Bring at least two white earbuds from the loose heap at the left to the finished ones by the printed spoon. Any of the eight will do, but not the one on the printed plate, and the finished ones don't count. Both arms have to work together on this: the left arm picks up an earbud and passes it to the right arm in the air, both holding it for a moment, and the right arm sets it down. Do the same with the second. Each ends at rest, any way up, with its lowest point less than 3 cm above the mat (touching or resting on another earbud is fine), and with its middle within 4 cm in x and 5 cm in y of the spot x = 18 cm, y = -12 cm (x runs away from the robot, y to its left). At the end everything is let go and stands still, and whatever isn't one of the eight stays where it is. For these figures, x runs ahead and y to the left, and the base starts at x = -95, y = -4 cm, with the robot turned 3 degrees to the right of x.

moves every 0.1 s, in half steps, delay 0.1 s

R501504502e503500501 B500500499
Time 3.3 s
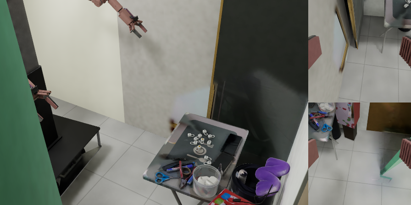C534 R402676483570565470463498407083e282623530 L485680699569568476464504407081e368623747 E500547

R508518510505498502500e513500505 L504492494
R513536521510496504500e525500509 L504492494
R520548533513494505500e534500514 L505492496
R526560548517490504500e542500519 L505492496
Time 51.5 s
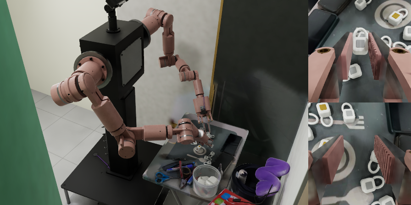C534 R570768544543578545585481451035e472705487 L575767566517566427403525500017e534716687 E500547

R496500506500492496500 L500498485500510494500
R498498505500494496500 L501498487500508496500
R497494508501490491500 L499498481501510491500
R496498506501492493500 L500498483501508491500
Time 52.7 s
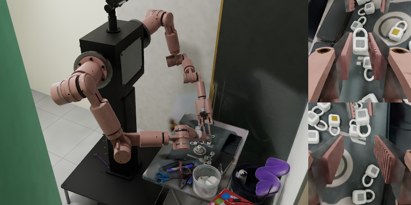C534 R569764547546569556589466469035e468708482 L573764557511565425411540521017e546711683 E500547

R499486498502488488500 L492488486
R501486497502486488500 L494490490
R501494497502492495500 L496496495
R502500499
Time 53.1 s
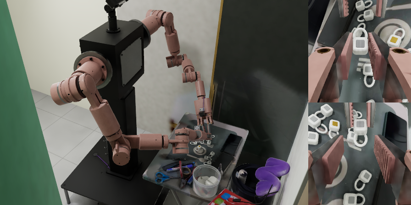C534 R569761547545565561589460477035e468708479 L572762554511565425411541522017e546711681 E500547

hold
hold
hold
L495494498
L491488495
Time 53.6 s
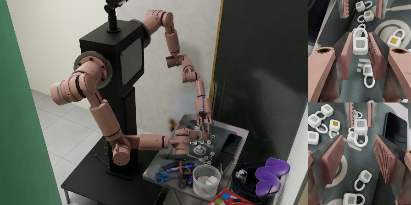C534 R569761547545565562589460477035e468708479 L571762554511565425411541522017e546711680 E500547

L488488492
L490488491
L490488491
L489486489
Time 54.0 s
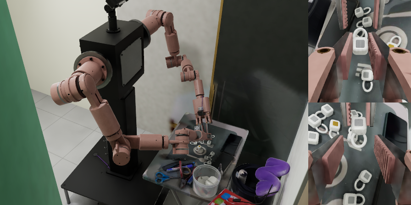C534 R569761547545565562589460477035e468708479 L569759553511565425411541522017e545712679 E500547

L492490490
L495494493
L498496496
hold
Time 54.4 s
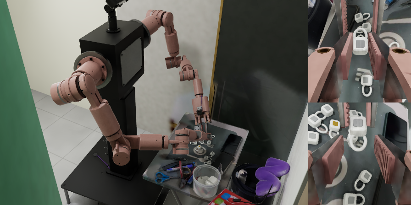C534 R569761547545565562589460477035e468708479 L568757551511565425411541522017e544712677 E500547

hold
hold
hold
R500502500500500500478
R500500500500500500478
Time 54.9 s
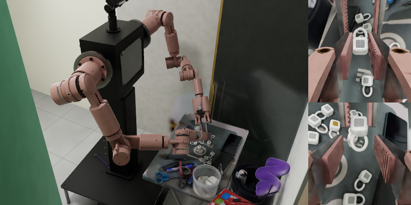C534 R569761547545565562589460477032e468708479 L568757551511565425411541522017e544712677 E500547

R500500500500500500485
R500502500499500498495
R500502500500500500495
R500500500500500500495
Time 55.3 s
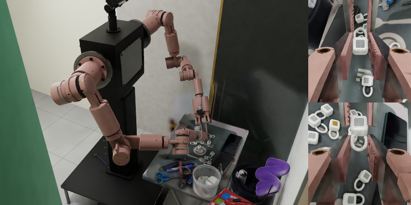C534 R569761547545564562589460477018e468708479 L568757551511565425411541522017e544712677 E500547

R500500500500500500505
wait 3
L498502501500500500515
L499502503500500500515
L499496507500500500525
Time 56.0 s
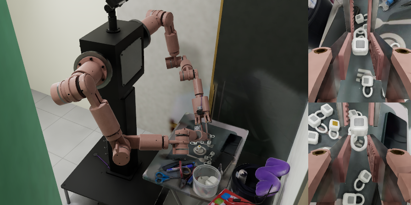C534 R569761547545564562589460477018e468708479 L568757551511565425411541522025e544712677 E500547

L498490512500500500517
R497504497499514509500 L499488518500500500510
R496506495499526518500 L498486520
R492512490497528519500 L498486520
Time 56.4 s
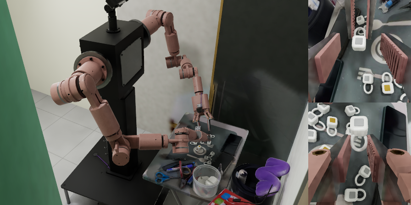C534 R569761545547567558588464470018e467709480 L568754553511564424411541522045e545712679 E500547

R488514487499528518500 L498486520
R488516487499530520500 L497490514
R488518487499530520500 L499494509
R490518491499528518500 L500494506
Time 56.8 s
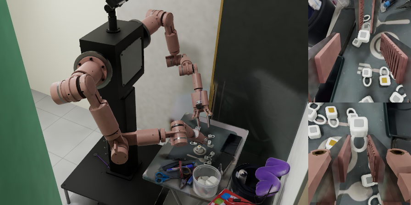C534 R566765543547575546584477451018e465710484 L567751556511564424412541522045e545711682 E500547

R490520491499528520500 L500494506
R493520492499530520500 L499496507
R493522494499530520500 L499496507
R494522496499528520500 L498494505
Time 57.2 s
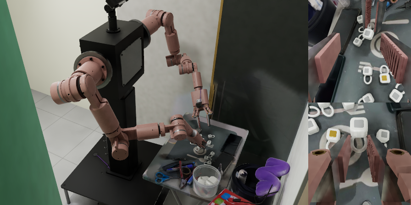C534 R564769540545582535573488433018e466709491 L567749558511564424412541522045e545711683 E500547

R495522498499528520500 L500494504
R497522499499530520500 L500494506
R498524501499530520500 L499494507
R502518504500516511500 L498494505
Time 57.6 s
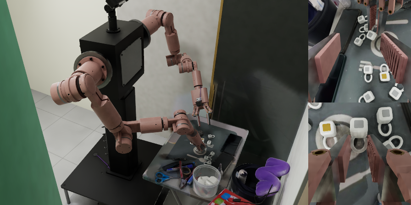C534 R563775539539589525557498418018e469706498 L567748559511564424412541522045e546711684 E500547

R502512504 L500494504
R500512500 L500494504
R500510500 L500494504
R500506500 L500494504
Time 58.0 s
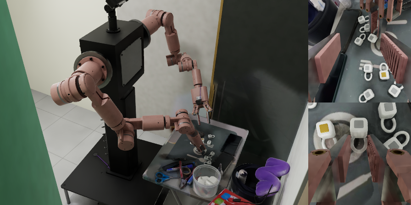C534 R564777540537590523554499416018e470704501 L567746560512564424412541522045e546711685 E500547

R500504500 L500494504
R500502500500500500514 L500492504
R500502500500500500508 L499492503
R497494499 L499492503
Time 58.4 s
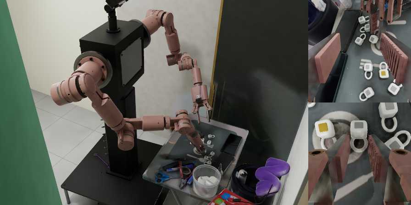C534 R564778540537590523554499416024e470704501 L567745561512565425411541522045e546710685 E500547

R497488499 L499494503
R499482498 L501494502
R497480499 L501492502
R499488498 L500494500
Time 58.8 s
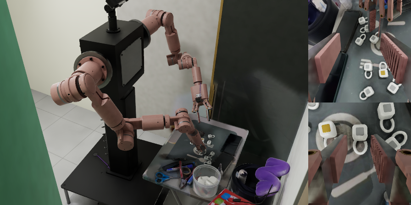C534 R563775540537590523554500416027e470704501 L566743561511565425411541522045e547710685 E500547

R499490498 L500496500
R497488499 L500496500
R497488499 L500496500
R497486497 L500490500
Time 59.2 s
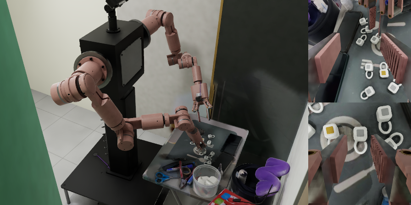C534 R563772540537590523554500416027e470704501 L567742561511565425411541522045e548710685 E500547

R497480497 L500484500
R497480497 L500482500
R495480498 L500482500
R495478498 L500482500
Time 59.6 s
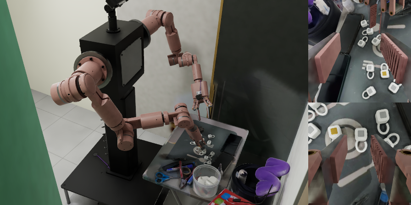C534 R562767539537590524554500416027e470704501 L566739561511565425411541522045e549709684 E500547

R496480495 L500480500e517490500
R498490496 L500488500e513492501
L503498501
hold
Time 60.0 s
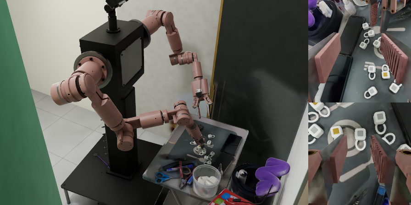C534 R561764539537590524554500416027e470704501 L566736561511565425411541522045e551708684 E500547

hold
hold
hold
hold
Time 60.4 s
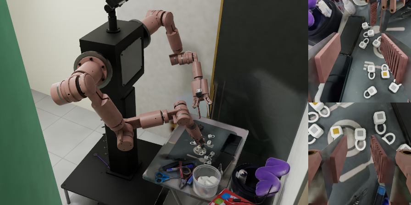C534 R561764539537590524554500416027e470704501 L566736561511565425411541522045e551708684 E500547

hold
hold
hold
hold
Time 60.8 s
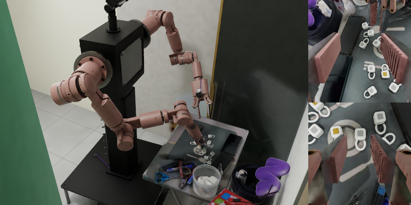C534 R561764539537590524554500416027e470704501 L566736561511565425411541522045e551708684 E500547

hold
hold
hold
hold
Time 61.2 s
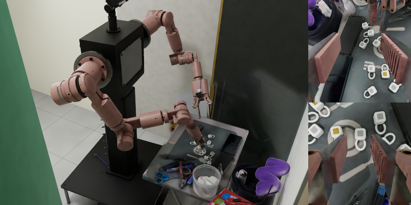C534 R561764539537590524554500416027e470704501 L566736561511565425411541522045e551708684 E500547

done
